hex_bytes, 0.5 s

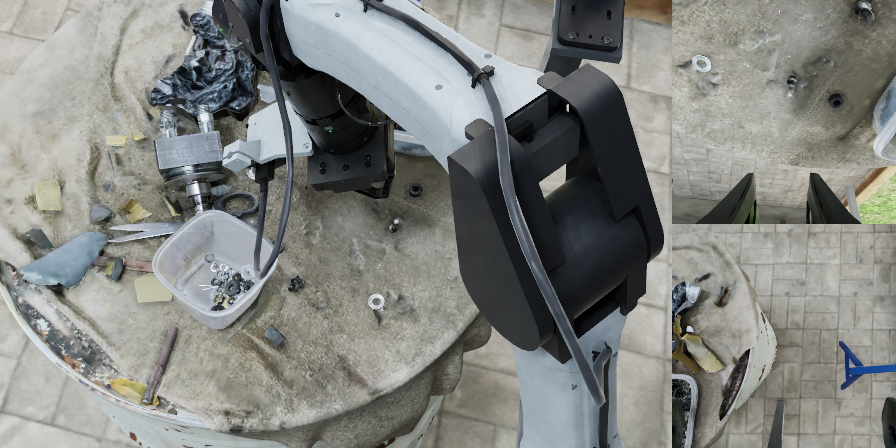R 40 470 788, -49 87 9, 19 1 98, 98. L 36 667 370, 32 95 -2, 2 1 100, 27. Camera 792, 0 90 43, 100 0 0

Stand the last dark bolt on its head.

8008008008008008000008FB70A7A16A2A224AACEB
